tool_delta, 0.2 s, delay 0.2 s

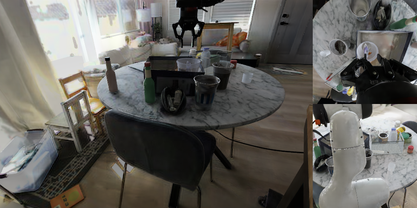R 138 116 755, 2 100 0, -100 2 4, 46. Camera 332, -2 49 87, 100 4 0

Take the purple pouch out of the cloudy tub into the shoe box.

R496512503499500504501
